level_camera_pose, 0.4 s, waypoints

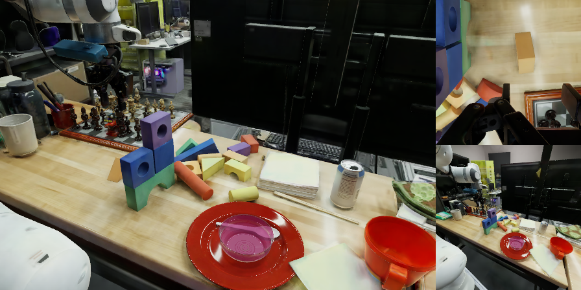R -274 299 761, 0 100 0, -88 0 47, 60. Camera 522, 1 48 88, 100 -2 0
R431575440500600500412500547060

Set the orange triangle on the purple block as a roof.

R430615443501600500406501535060
